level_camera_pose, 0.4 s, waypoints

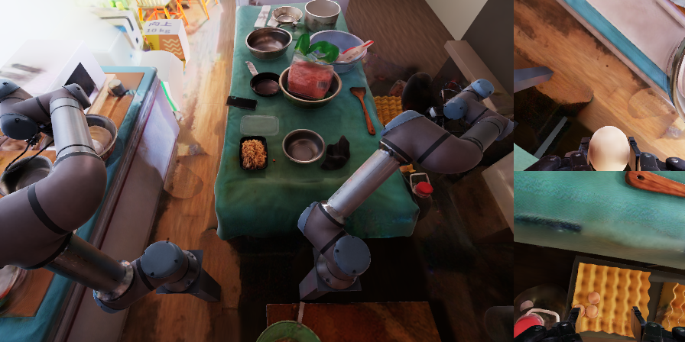R 810 970 840, -16 97 18, -15 -20 97, 56. L -680 771 596, 20 98 7, -61 7 79, 42. Camera 1405, -2 85 53, 100 2 0
R702742460484597518485480597056 L330693399520598507439507579042

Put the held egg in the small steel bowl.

R711783469490599510497490599056 L290693394504600501431502572025
